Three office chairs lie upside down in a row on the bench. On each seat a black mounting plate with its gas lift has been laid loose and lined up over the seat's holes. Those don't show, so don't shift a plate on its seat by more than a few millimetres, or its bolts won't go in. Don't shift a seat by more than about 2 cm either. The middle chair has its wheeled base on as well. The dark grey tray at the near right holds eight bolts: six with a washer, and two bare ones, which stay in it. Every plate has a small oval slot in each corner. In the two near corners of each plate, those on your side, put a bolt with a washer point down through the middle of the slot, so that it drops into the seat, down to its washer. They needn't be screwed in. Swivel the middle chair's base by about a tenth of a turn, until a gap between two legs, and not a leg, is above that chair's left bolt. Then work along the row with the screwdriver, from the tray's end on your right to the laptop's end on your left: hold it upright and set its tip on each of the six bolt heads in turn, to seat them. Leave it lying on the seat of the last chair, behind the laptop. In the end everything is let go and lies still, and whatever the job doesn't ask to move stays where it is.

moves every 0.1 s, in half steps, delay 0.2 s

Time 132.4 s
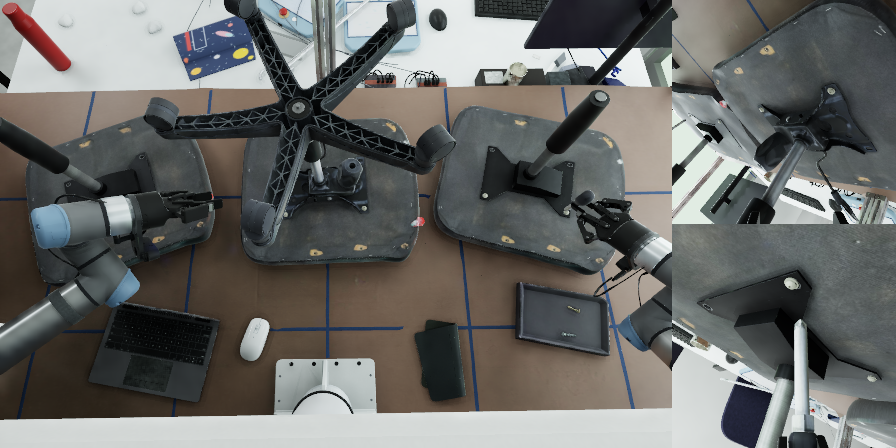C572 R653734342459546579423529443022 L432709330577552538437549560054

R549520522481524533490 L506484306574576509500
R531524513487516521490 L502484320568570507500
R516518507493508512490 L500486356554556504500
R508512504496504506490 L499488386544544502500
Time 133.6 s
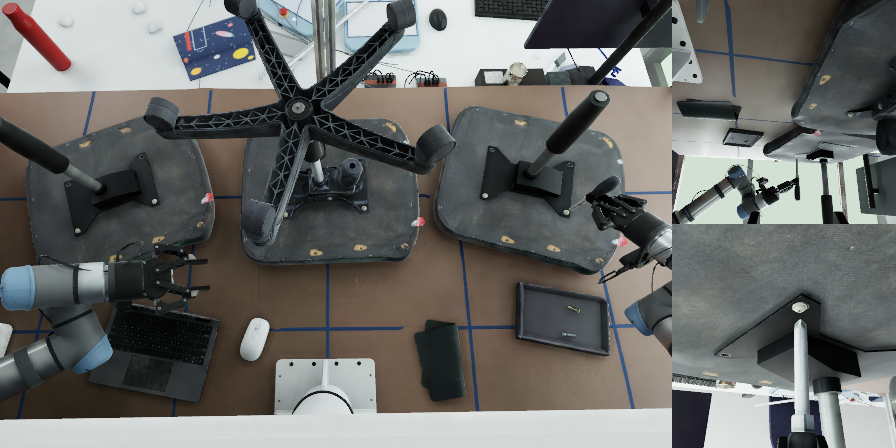C572 R664737347462548579410500456022 L433705289589542517481500598054

hold
hold
hold
hold
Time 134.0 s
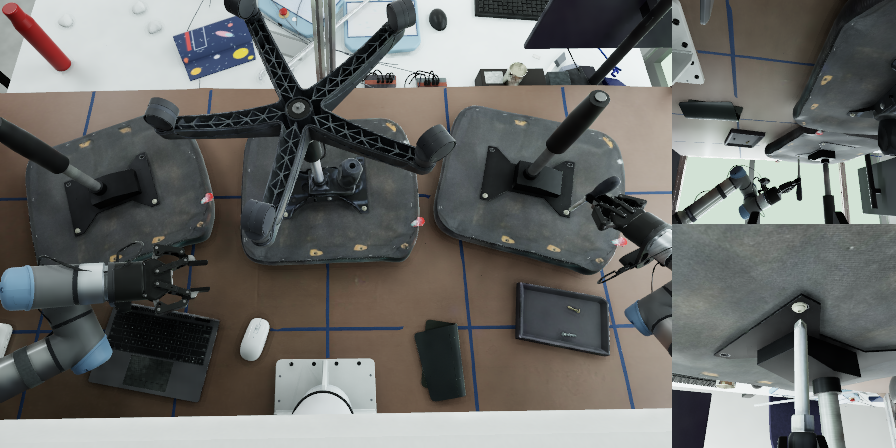C572 R663737347462547579410500456022 L433705288589542516482500598054

hold
R500502498
R502504498
R502506498
R502506498
R504508498
R502508500
R502508500
R500508500
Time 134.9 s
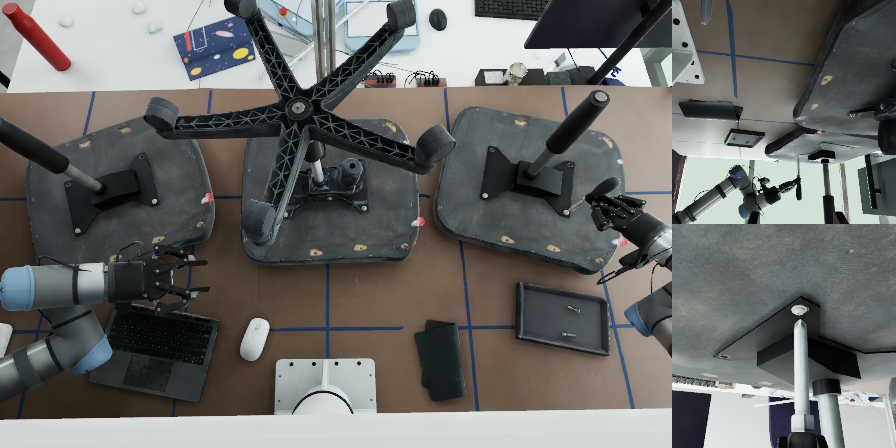C572 R664738347462547579410500456022 L433705288589542516482500598054

R500508500
R500508500
R500508500
R500508500
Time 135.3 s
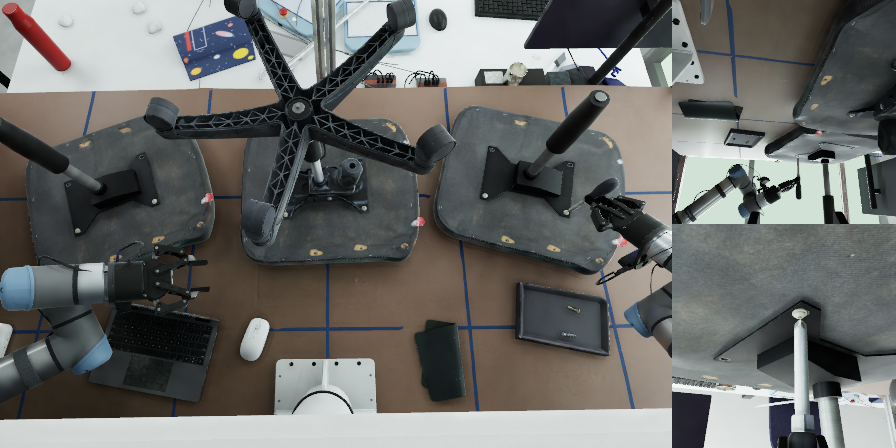C572 R664738347462548579410500456022 L433705288589542516482500598054

R500508500
R500510500
R500510502
R500510502
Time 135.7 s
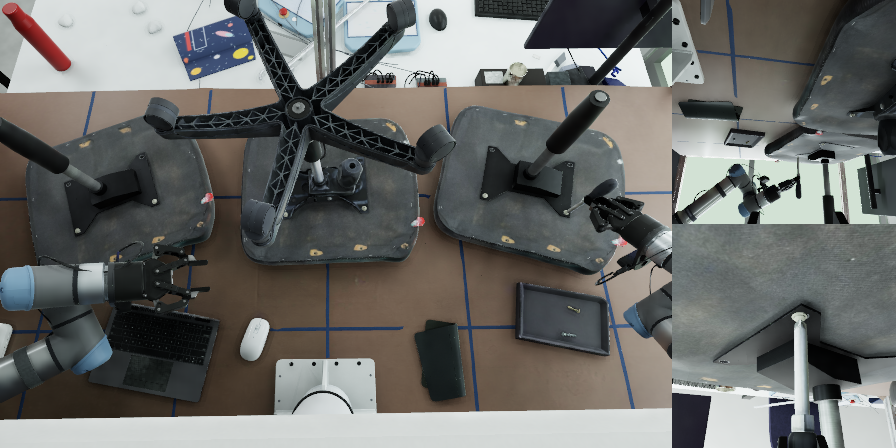C572 R664739347462547579410500456022 L433705289589542516482500598054

R500500500
hold
R500498500
R502496498
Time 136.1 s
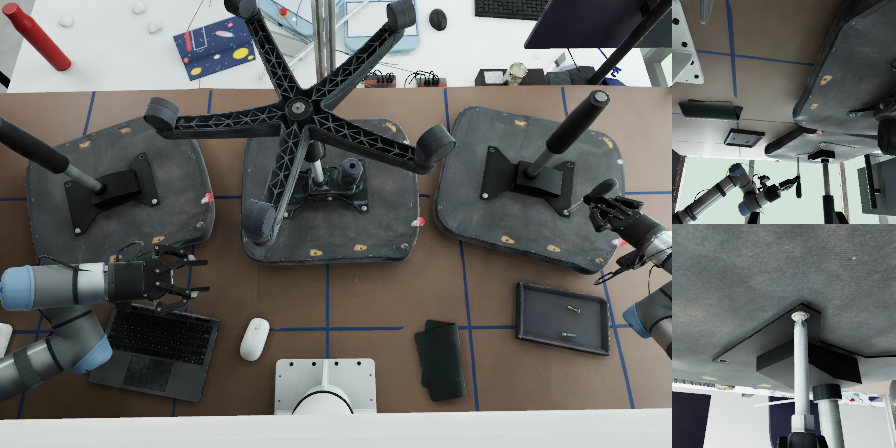C572 R663739347462547580410500456022 L433705289589542516482500598054

R502496498
R504498500
R502502500
hold
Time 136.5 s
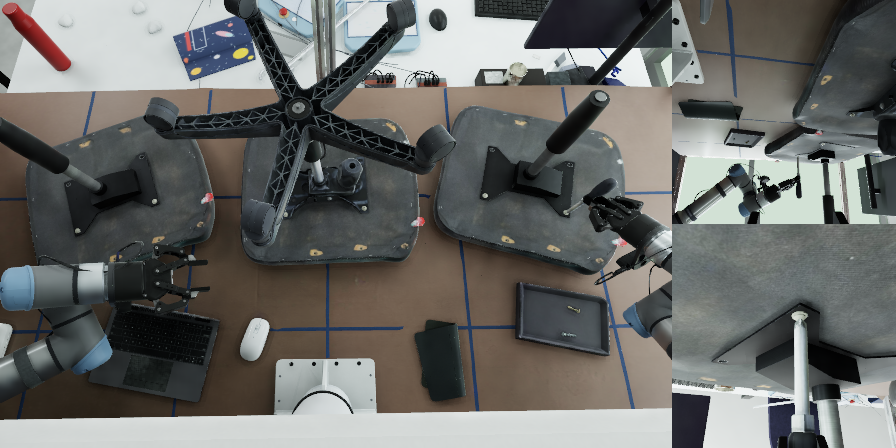C572 R663739347462547579410500456022 L433705289589542516482500598054

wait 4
R500492500
R500484500
R484470503
R468458503500500502490
R430454509
R395454516
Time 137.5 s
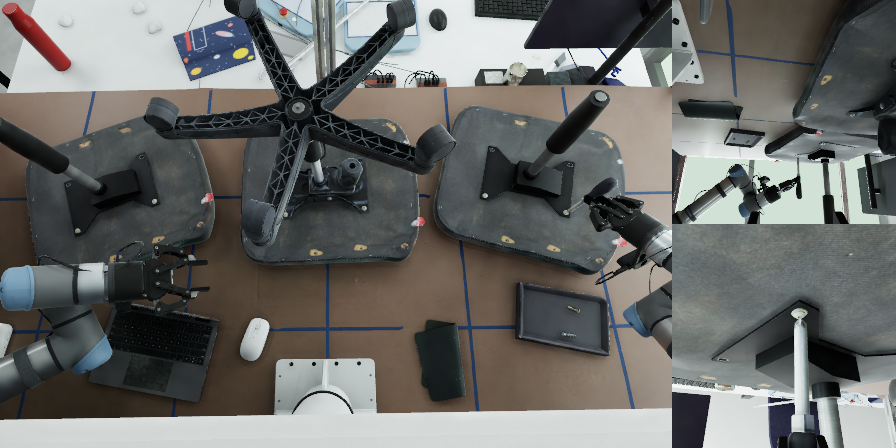C572 R663738347462548579410500456022 L433705289589542516482500598054

R351466526
R319476534502500502490
R298486542502504502490
R286494549504508500490
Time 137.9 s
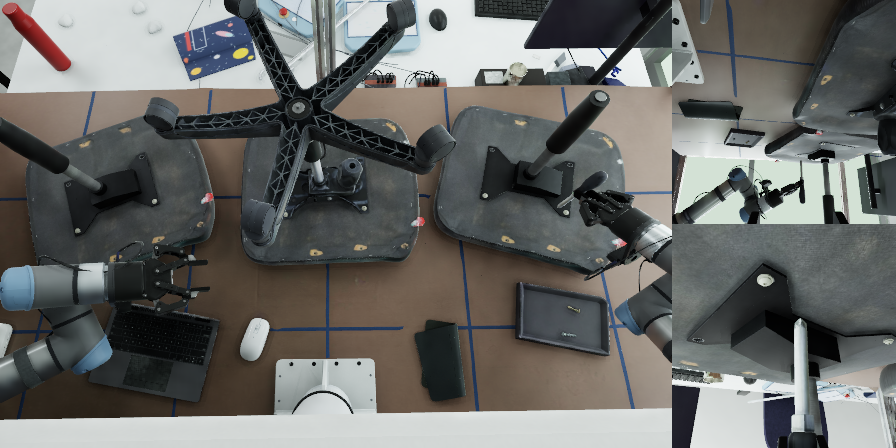C572 R651733349461547579410500456022 L433705289589542516482500598054

R292506553504512500490
R304516556504514500490
R338530549502514500490
R370540541502512500490
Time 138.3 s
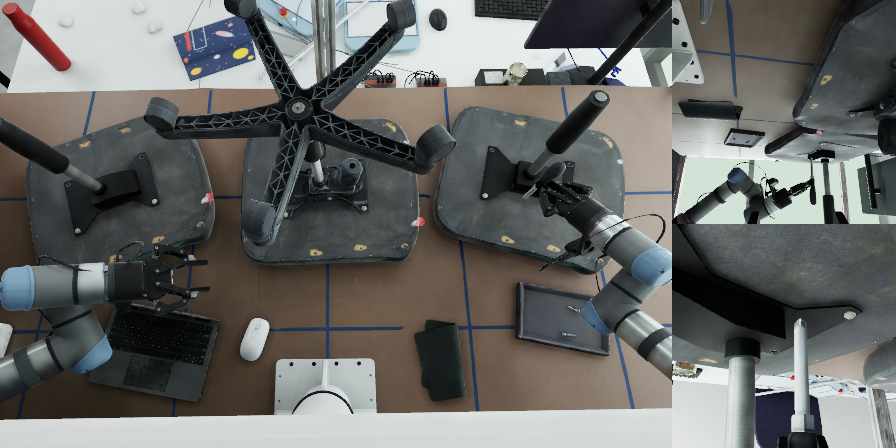C572 R627733355463546581409500459022 L433705289589542516482500598054

R411540528500510500490
R445536516500506500490
R470526509
R486516505
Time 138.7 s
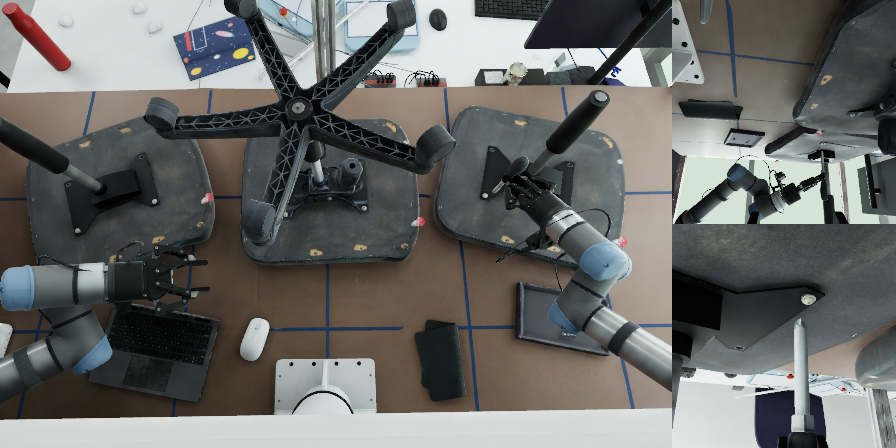C572 R610737361468546583407500464022 L433705289589542516482500598054

R494508502
R496504500
hold
hold
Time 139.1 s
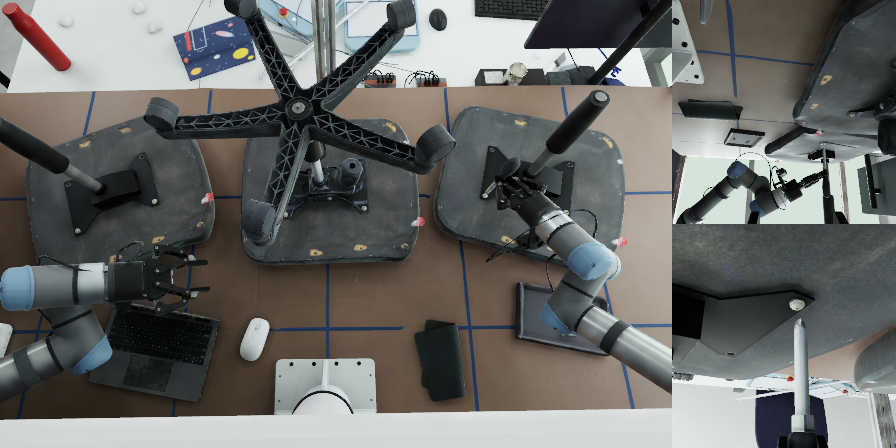C572 R608740361469546583406500465022 L433705289589542516482500598054

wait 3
R504500500
R504500500
R506502500
R506502498
R508504498
R508504498
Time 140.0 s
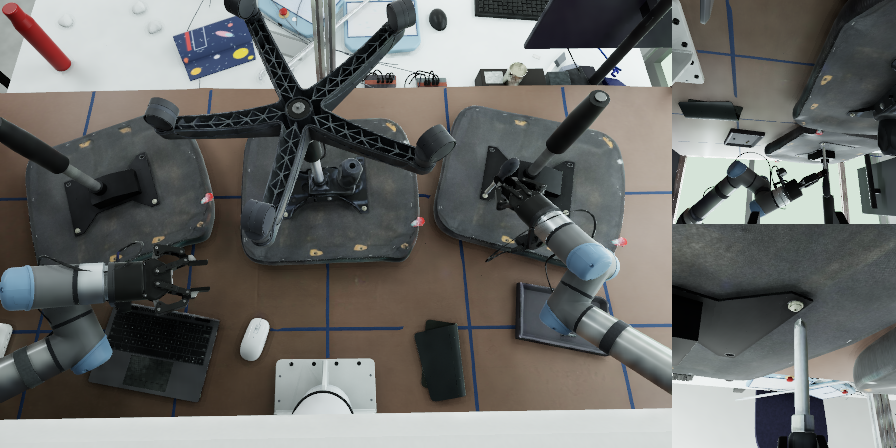C572 R607740361469546583406500465022 L433705289589542516482500598054

R506506500
R506508500
R504508500
R502508500
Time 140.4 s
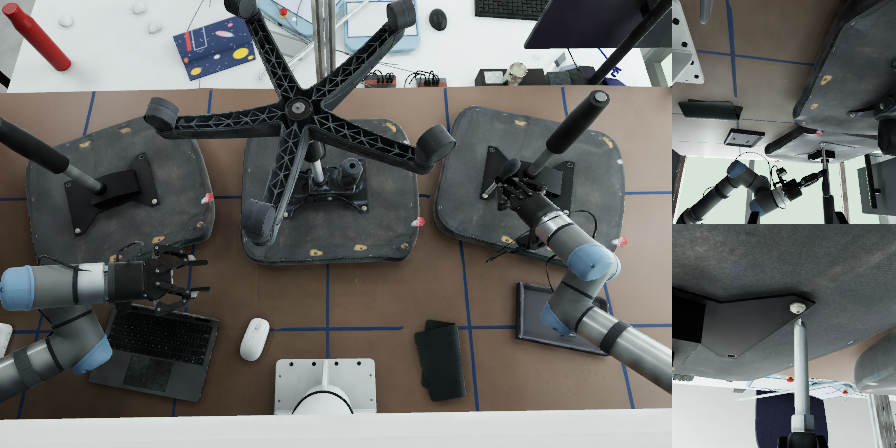C572 R608740361469546583406500465022 L433705289589542516482500598054

R500508500
R500508500
R500508500
R500506500
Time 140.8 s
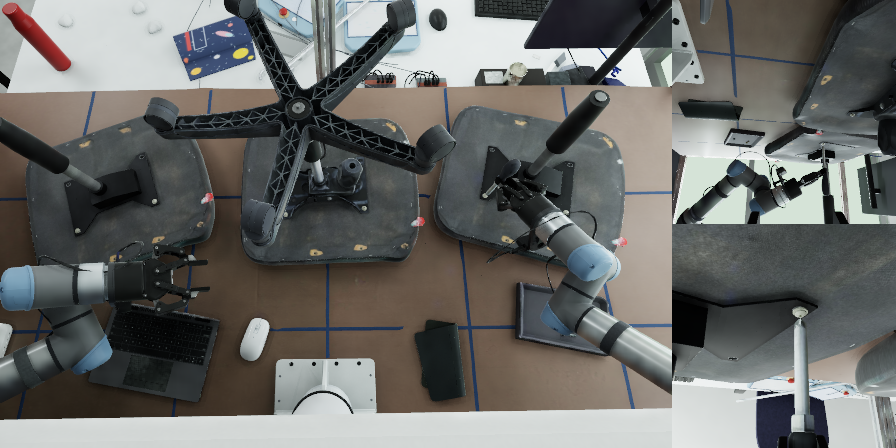C572 R609741361469546583406500465022 L433705289589542516482500598054

R500506500
R500506500
R500508500
R500506500
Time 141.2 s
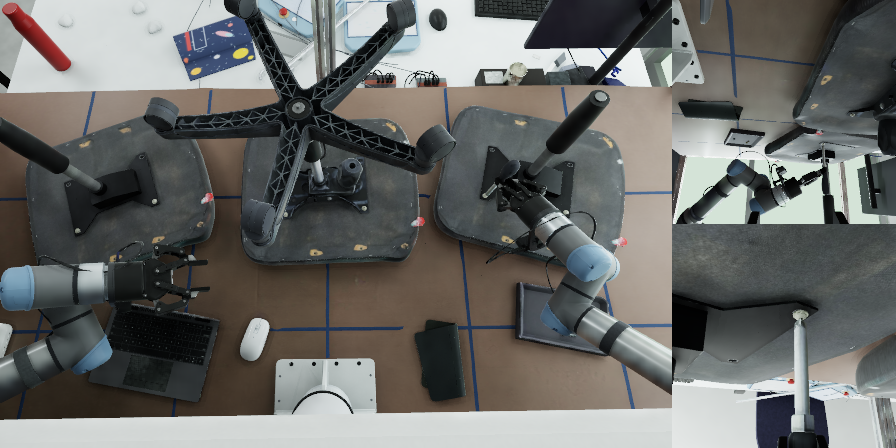C572 R609742361469546583406500465022 L433705289589542516482500598054

R500508500
R500500500
hold
R500498500
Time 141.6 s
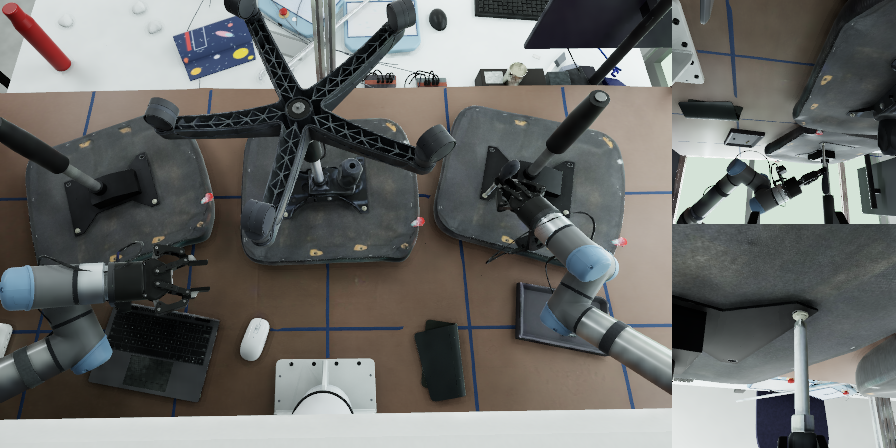C572 R609742361469545583406500465022 L433705289589542516482500598054

hold
R502500500
R502502500
hold
hold
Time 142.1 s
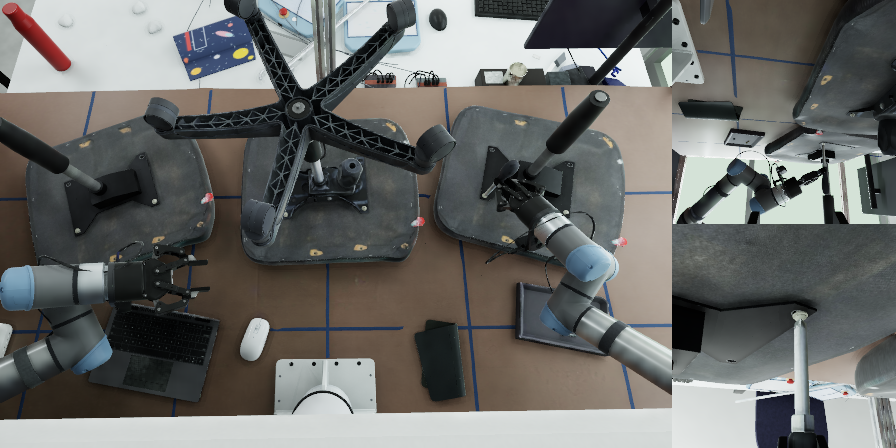C572 R608742361469546583406500465022 L433705289589542516482500598054

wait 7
R500494500
R500484500
R484468499
R466452499
R424442499
R388438497
R342448495
R305460490
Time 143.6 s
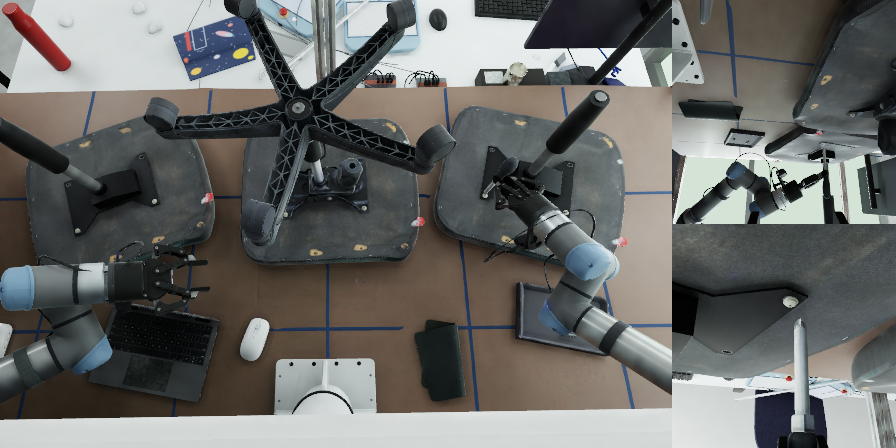C572 R605738361469546583406500465022 L433705289589542516482500598054

R283472483
R271482478
R265488470
R262492466
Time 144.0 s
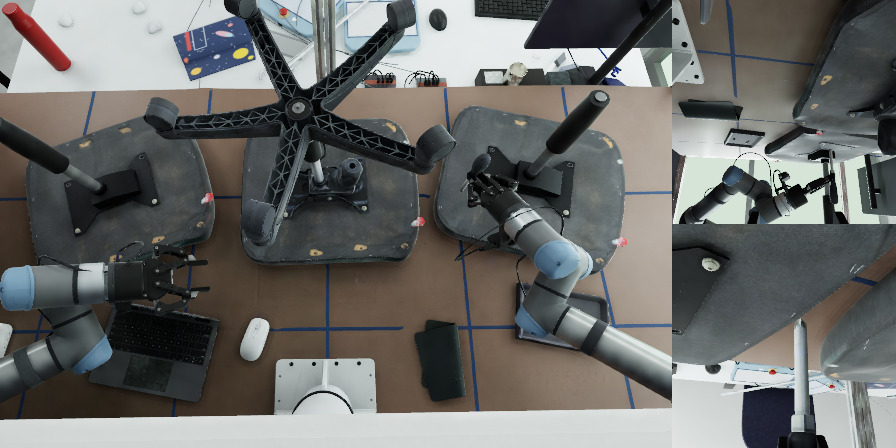C572 R584733360469546583406501465022 L433705289589542516482500598054

R260492460
R260494456
R272498455
R284504455
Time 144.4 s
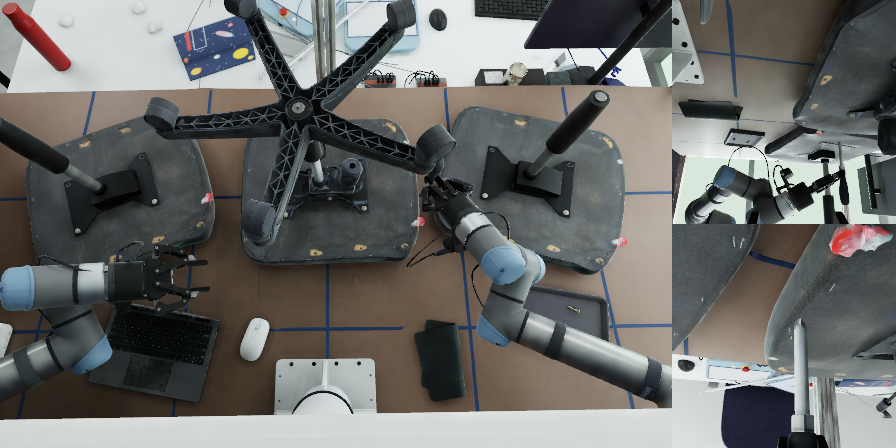C572 R556733357469546583406501465022 L433705289589542516482500598054

R322514461
R355524468
R401528478
R437528485
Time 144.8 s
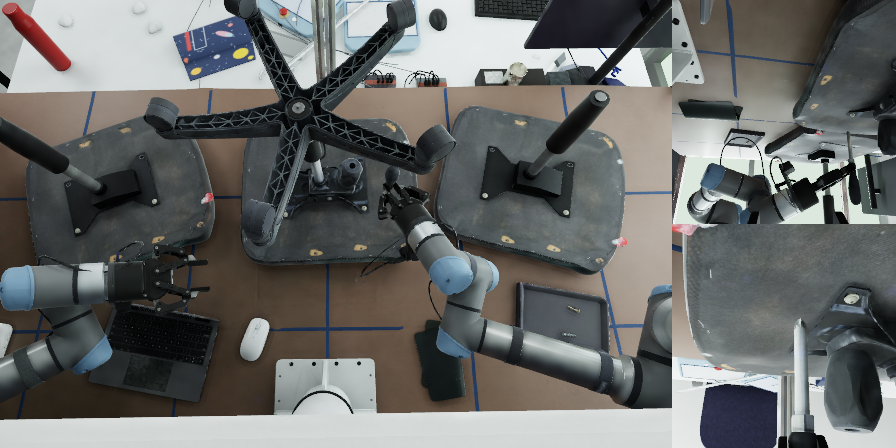C572 R528734351469546583406500465022 L433705289589542516482500598054

R464522492
R482514495
R490506496
R494502498
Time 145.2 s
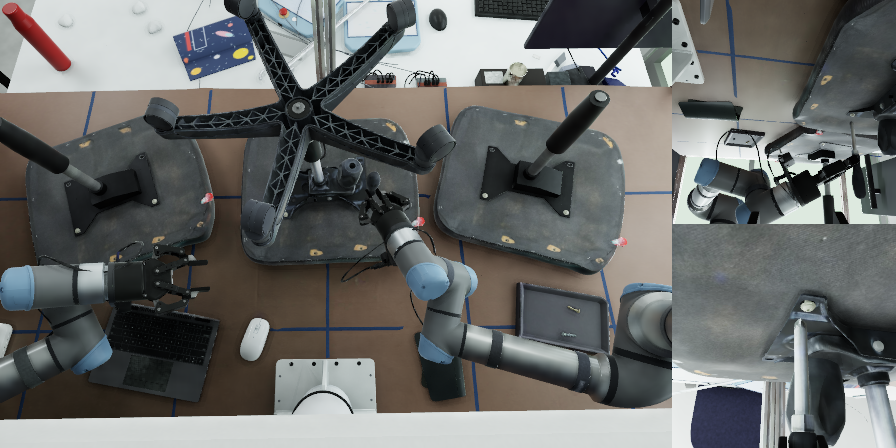C572 R521737350469546583406501465022 L433705289589542516482500598054

R496498498
R496498500
R496498500
hold
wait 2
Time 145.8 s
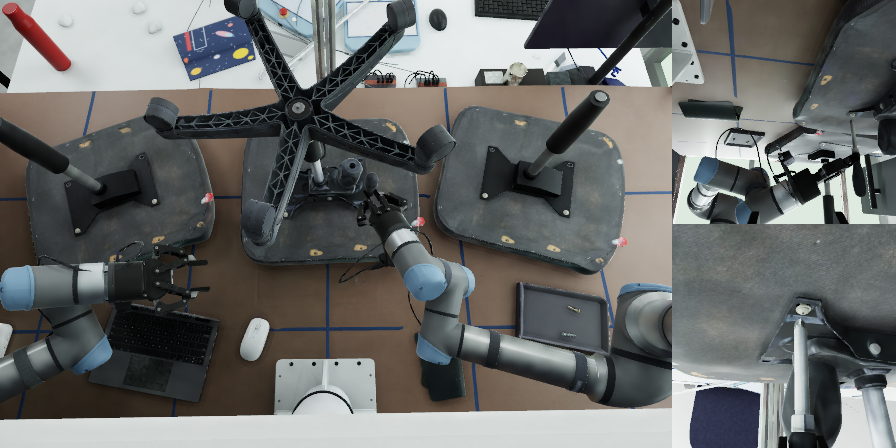C572 R521737350469546583406500465022 L433705289589542516482500598054

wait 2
R500502500
R500504498502500502490
R500506498
R500506498
R500506498
R500508500
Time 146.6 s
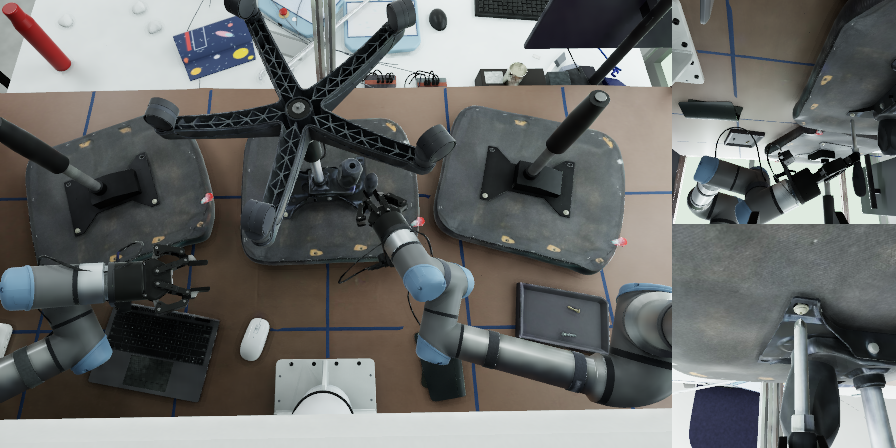C572 R520738349468545583406500465022 L433705289589542516482500598054

R500506500
R500506500
R500506500
R500506500
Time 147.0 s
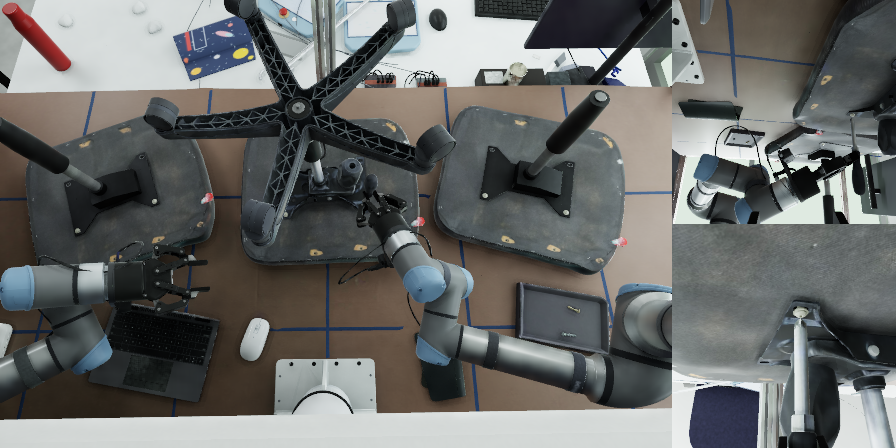C572 R520738349468545584406500465022 L433705289589542516482500598054

R500504500
R500504500
R500506500
R500506500
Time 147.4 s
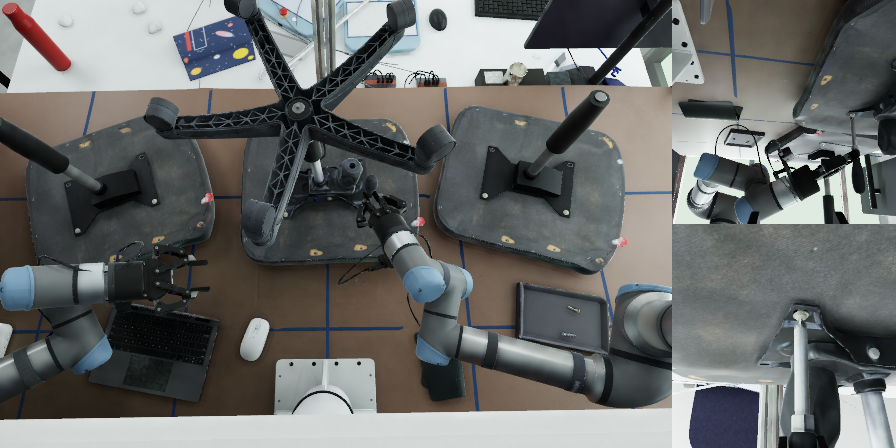C572 R520739349468545584406500465022 L433705289589542516482500598054

R498504500
R500506500
R500500500
hold
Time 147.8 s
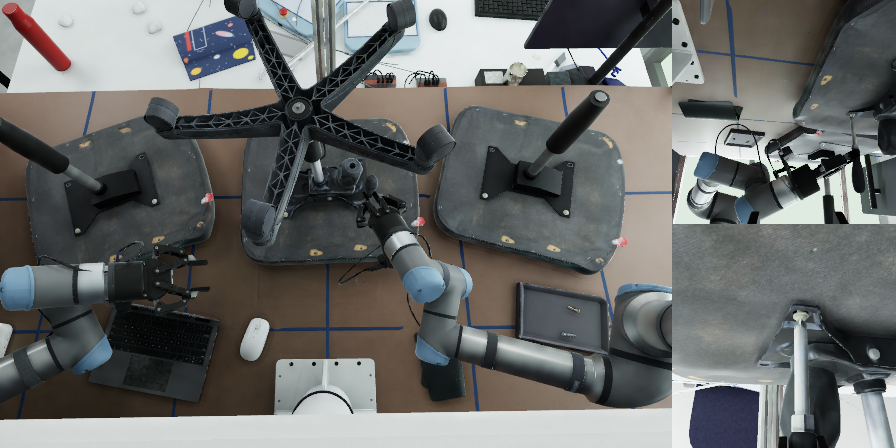C572 R520739349468544584406499465022 L433705289589542516482500598054

R500498500
hold
R500500500
R500502500
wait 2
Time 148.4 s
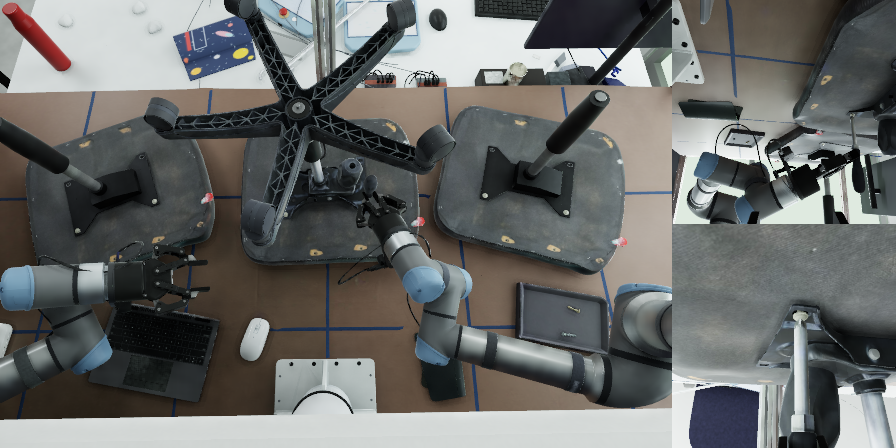C572 R520740349468545584406500465022 L433705289589542516482500598054

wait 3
R502494500
R502486500
R486472495498498500490
R470458489498496500490
R429452483496490500490
R393450478496486500490
R349462480496480500490
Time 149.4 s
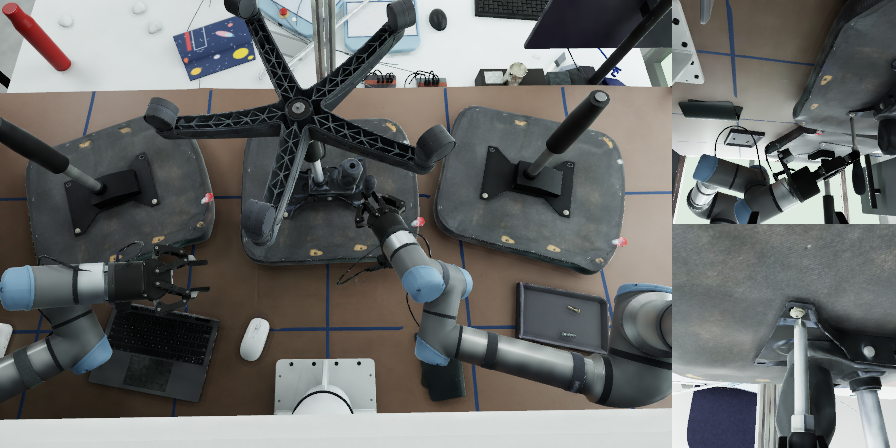C572 R519738349468546583407500464022 L433705289589542516482500598054

R315472480498476500490
R291486487500474502490
R278494493502472502490
R282506499504472502490
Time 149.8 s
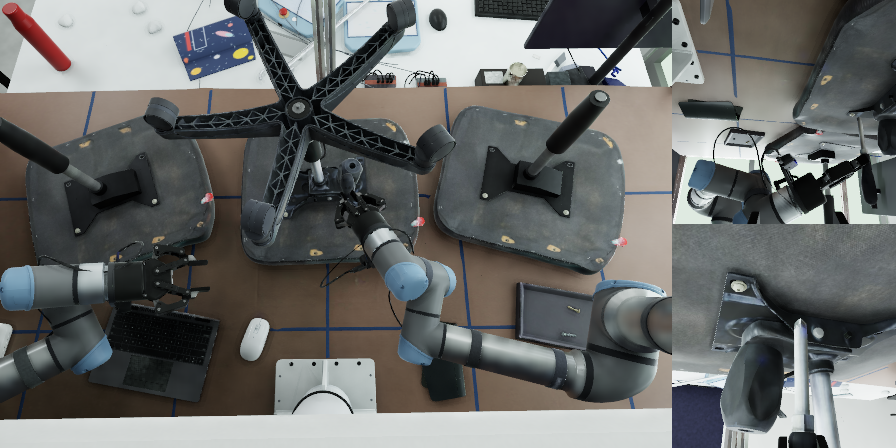C572 R503733346462547580410499457022 L433705289589542516482500598054

R290516505504474502490
R326528507504478502490
R358538510506482502490
R404538508504488502490
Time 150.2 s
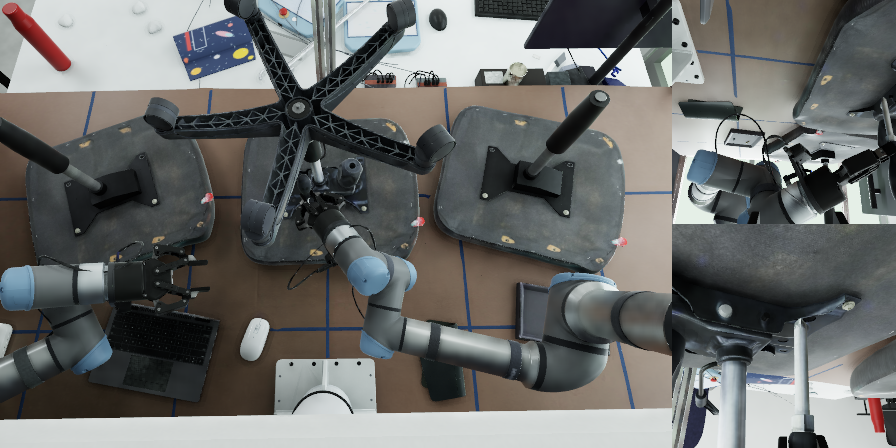C572 R477734346453546575415499447022 L433705289589542516482500598054

R440536505504492502490
R466524501
R484514501
R492506498
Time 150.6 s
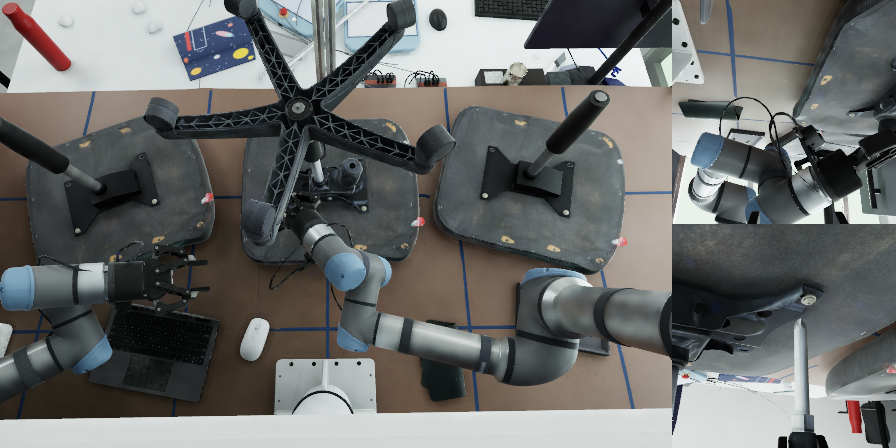C572 R464739347448544573418500442022 L433705289589542516482500598054

R496502498
hold
hold
hold
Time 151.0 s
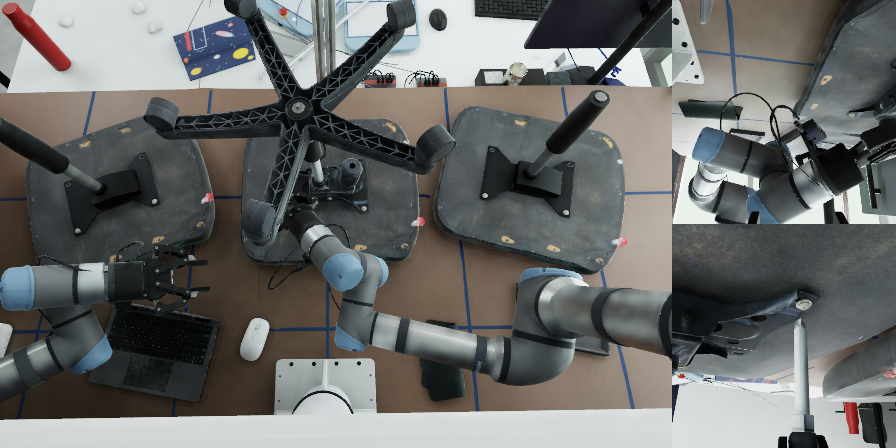C572 R462740347448544573419500442022 L433705289589542516482500598054

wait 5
R502502498
R502502496
R504502494498500498490
R504502496
R506504496
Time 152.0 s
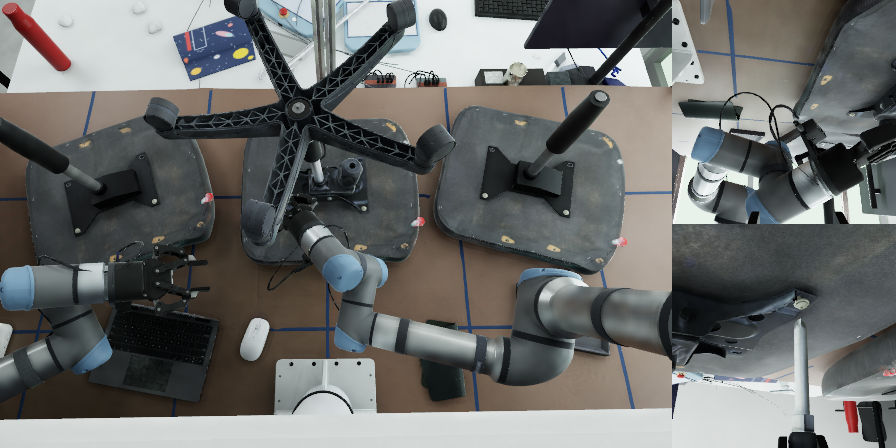C572 R462740347447544573419500442022 L433705289589542516482500598054

R504506494
R506506494
R506506492
R504506494
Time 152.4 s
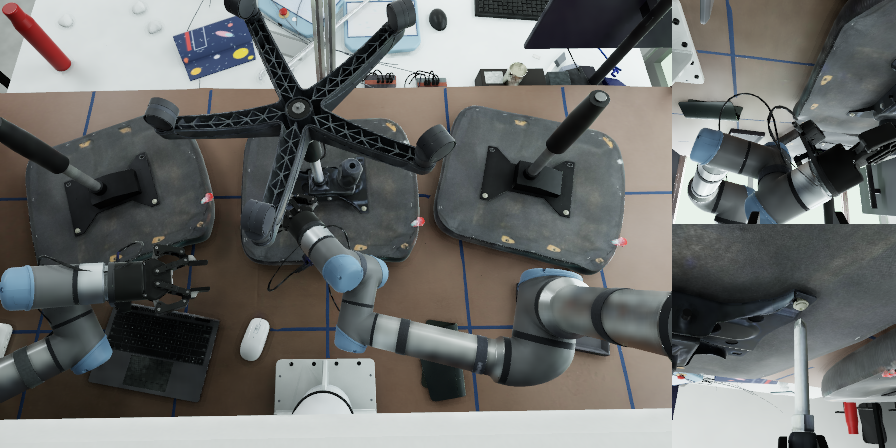C572 R462740347448544573419500442022 L433705289589542516482500598054

R504506496
R504508498
R504508500
R504510500
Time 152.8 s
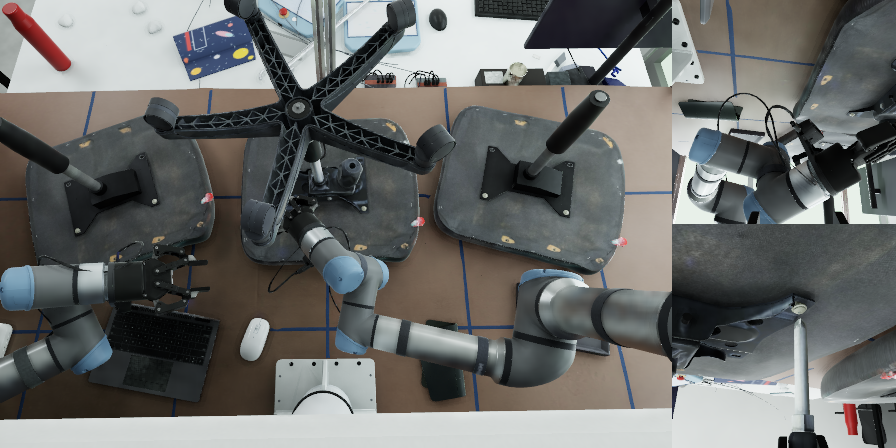C572 R463741346448545573419500441022 L433705289589542516482500598054

R504512500
R502512500
R502514500
R502512500
R502512500
R502510500
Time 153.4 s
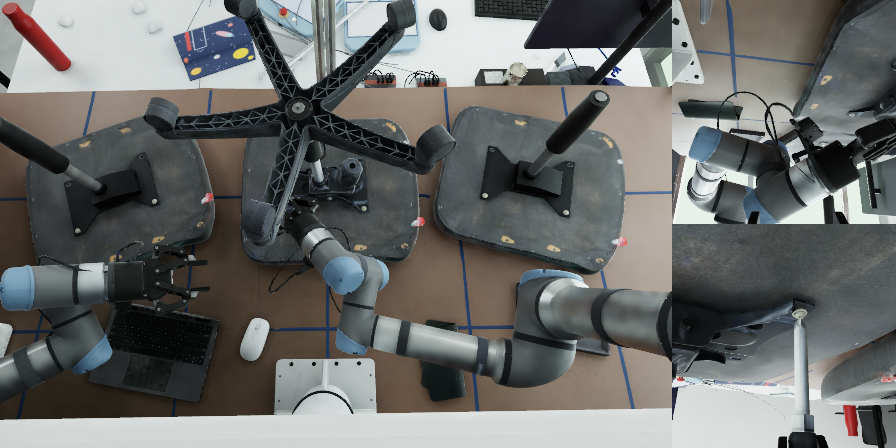C572 R463742346448545573419500441022 L433705289589542516482500598054

R502512500
R500500500
hold
hold
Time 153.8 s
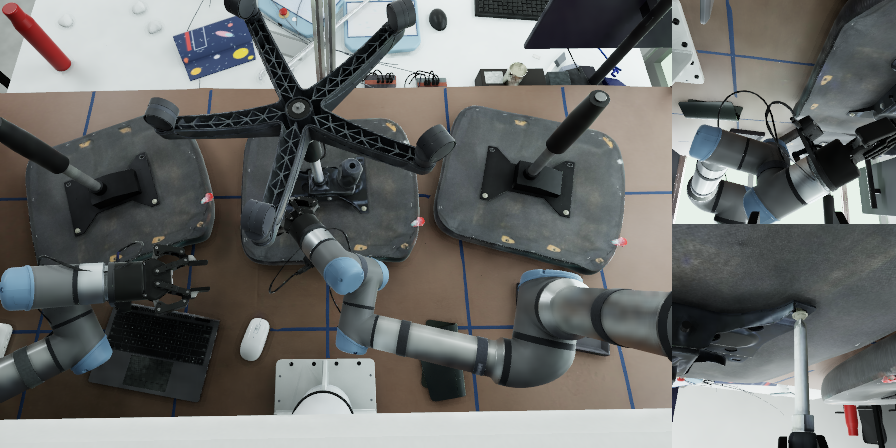C572 R463742346448544573419500442022 L433705289589542516482500598054

hold
R500502500
R500504500
R500504500
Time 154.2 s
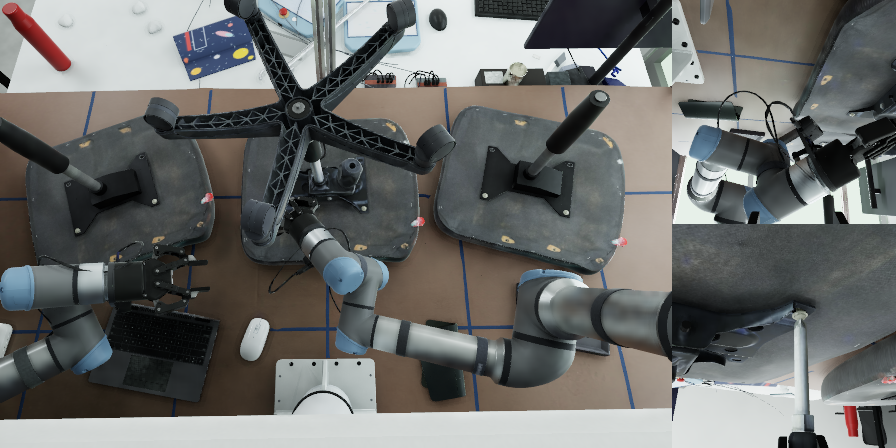C572 R463742346448545573419500442022 L433705289589542516482500598054

R502504502
R502504502
R502504502
R502504502
R502504502
R502504500
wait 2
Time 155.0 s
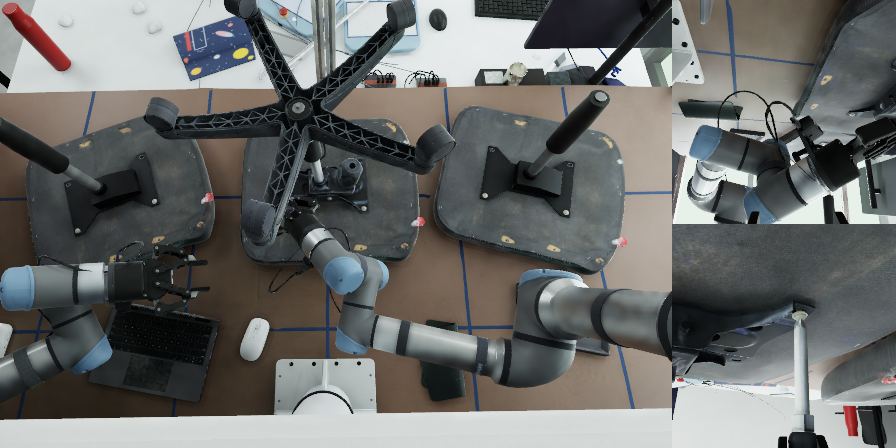C572 R463742346448545573419500442022 L433705289589542516482500598054

hold
R500496500
R500486500
R493470484500492500490
R485452469500484500490
R469438431500464498490
R456430400498446496490
R440434358498426496490
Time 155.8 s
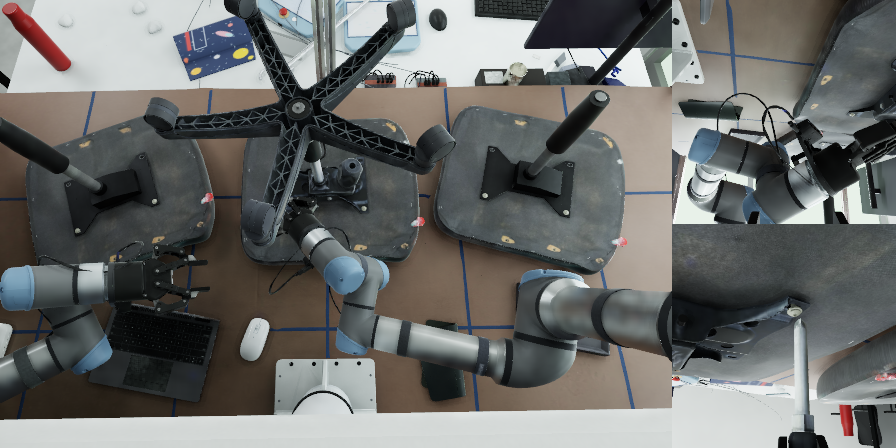C572 R462740344446545571421500439022 L433705289589542516482500598054

R431438327498410496490
R428444301500400496490
R431448285500392498490
R439452290500398500490
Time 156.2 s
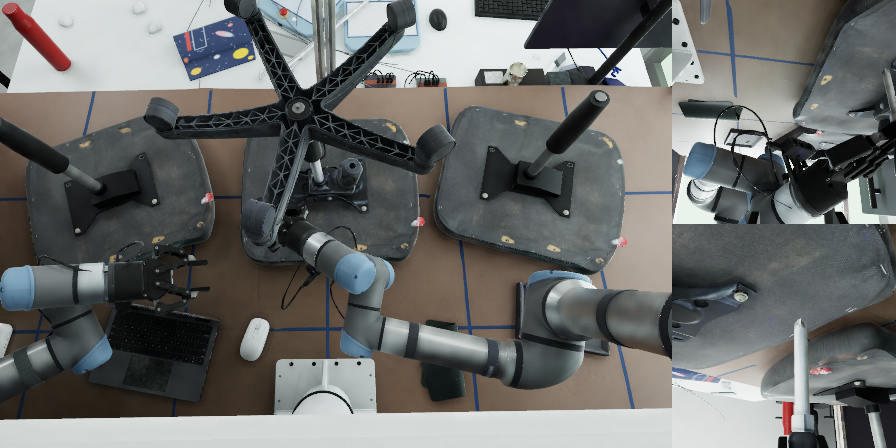C572 R455733329429547553440500420022 L433705289589542516482500598054

R450456300500404500490
R463464337502422502490
R473468371502438502490
R483476417502458502490
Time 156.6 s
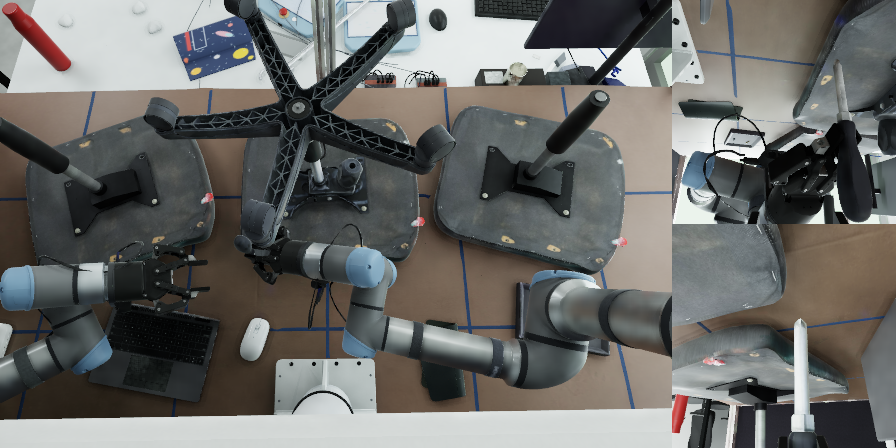C572 R447728304414548519479500402022 L433705289589542516482500598054

R490482450502476502490
R495488474500486502490
R498490488500494502490
R498492496
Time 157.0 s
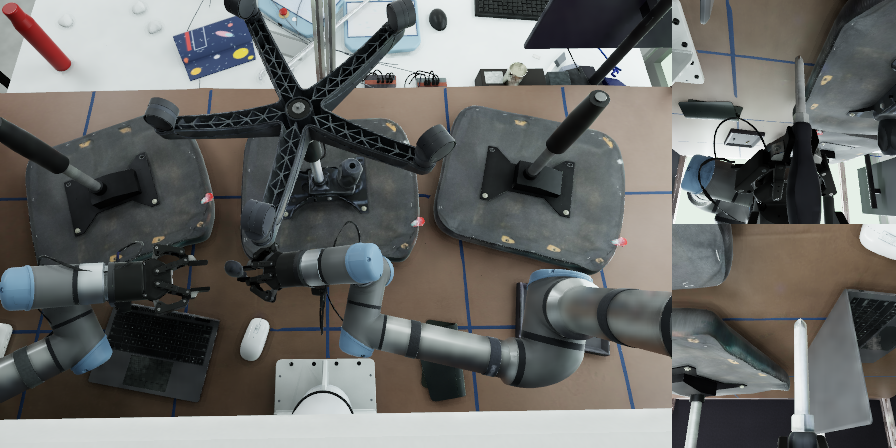C572 R444726292412548501499500400022 L433705289589542516482500598054

R498494498
R498496500
hold
hold
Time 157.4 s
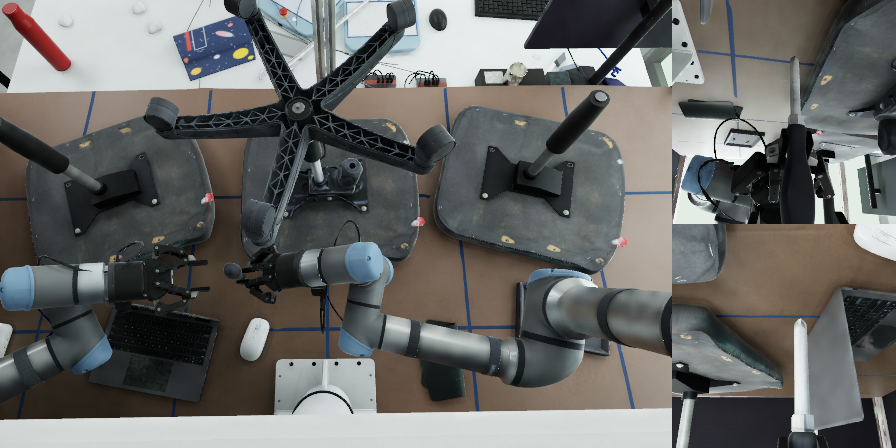C572 R444725291412547499501500400022 L433705289589542516482500598054

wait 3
L508504504
L516510505
L534520511500500498500
L551528516
L559532518
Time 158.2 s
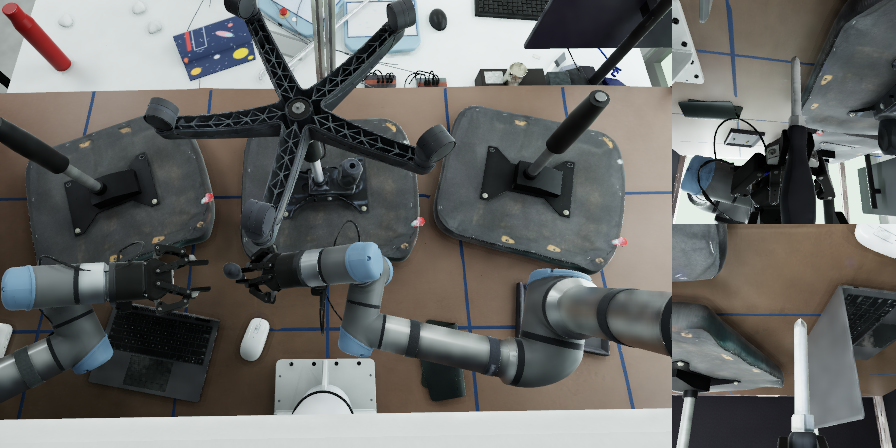C572 R444724291412547499501501400022 L434705289589542516482500598054

L563534517500498498500
L559530514
L555528512
L544522510
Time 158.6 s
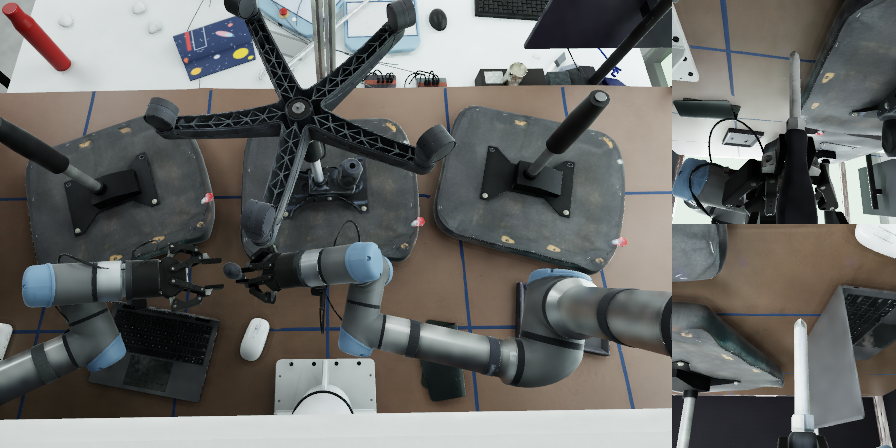C572 R444724291412547499501501400022 L440709291590541517482500598054

L536518506
L524512505500500500460
L514508503500500500460
L508504502500500500460
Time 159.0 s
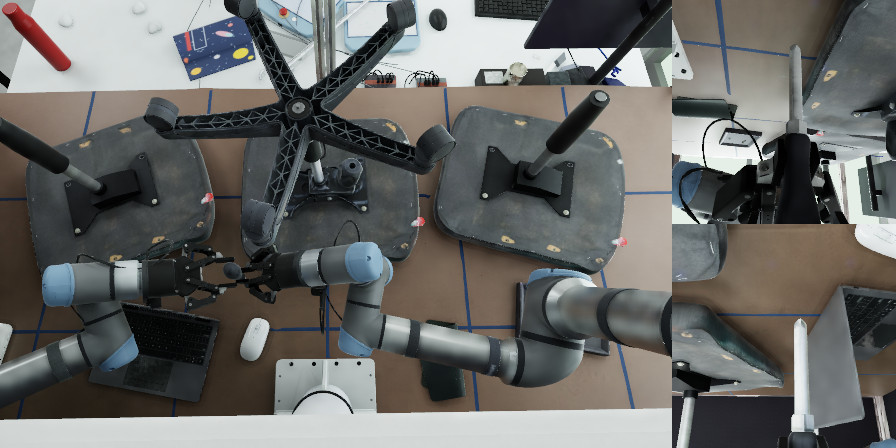C572 R444724291412547499501501400022 L446711292590541517481500598054

L504502502
L502502500500500500460
L500500500500500500467
L500500500500500500467
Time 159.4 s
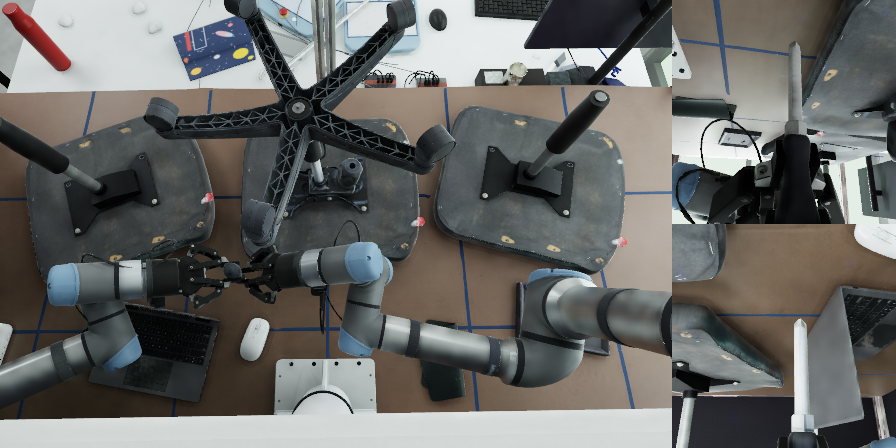C572 R444725291412547499501500400022 L447712292590541517481500598033

L500500500500500500467
hold
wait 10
R500500500500500500519
R500500500500500500519
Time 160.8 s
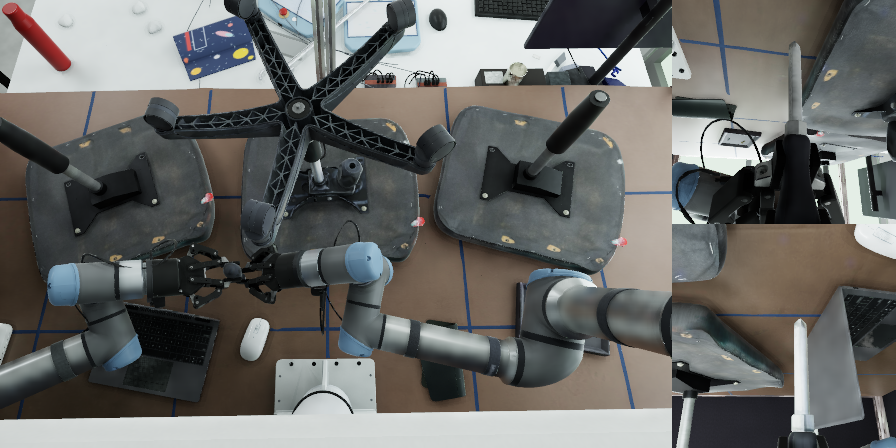C572 R444725291412547499501500400022 L447712292590541517481500598033

R500500500500500500519
R500500500500500500519
R500500500500500500514
hold
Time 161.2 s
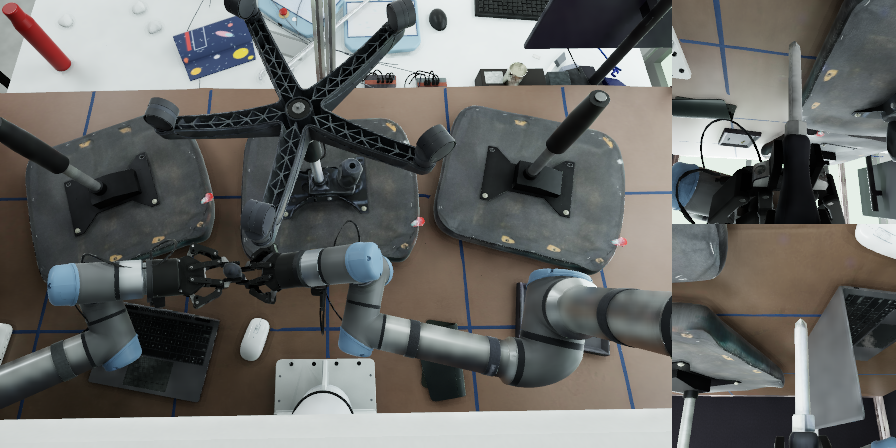C572 R444725291412547499501501400034 L447712292590541517481500598033

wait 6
R502498500500500500509
R506498500500500500509
R518496499500500500509 L500500502
R530494501500500500509 L498500506500498500490
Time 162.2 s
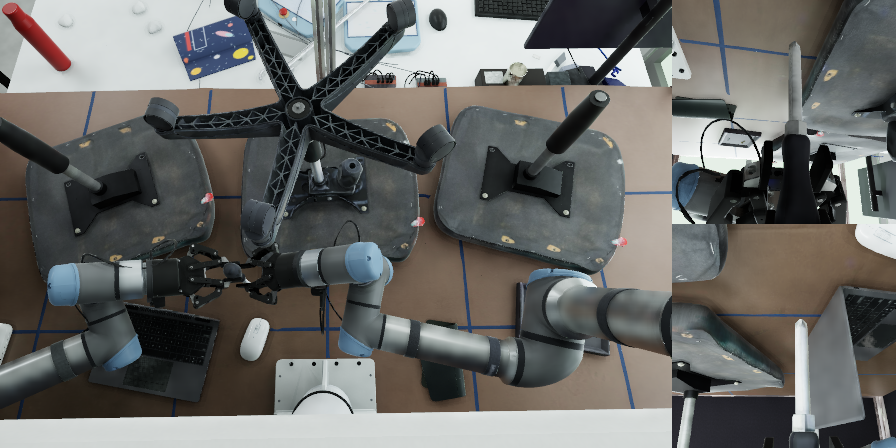C572 R444725291412547499501501400041 L447712292590541517481500598032

R562492501 L491502526498486502490
R590490502 L482504547494474506490
R612492503 L465506584490450510490
R626494503 L451506610487432515490
